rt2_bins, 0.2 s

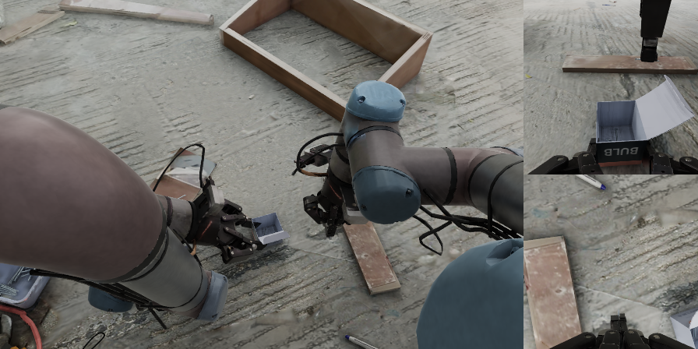R 465 -122 68, -4 9 -99, 5 99 9, 2. L 489 17 19, 14 -78 -61, -99 -17 0, 47. Camera 59 38 759, 62 -4 -78, -7 -100 0

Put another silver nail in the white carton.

0 136 162 133 133 137 115 255 128 128 128 128 128 128 118
